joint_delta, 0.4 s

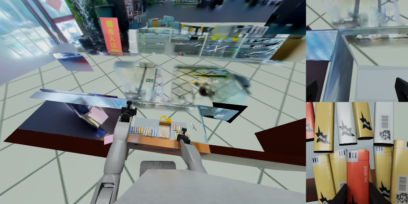R joints 18 -2 3 84 -22 -37 -21, 391 -228 38, 42 -11 -90, -27 -96 -1, 24. L joints -6 10 0 -97 0 39 0, 596 293 277, 79 9 -61, -2 -99 -17, 89. Torso joints -30. Base. Camera 160 60 1003, 58 1 -81, 1 -100 -1

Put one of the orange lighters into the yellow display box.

R528465545597479422490476 B500500500
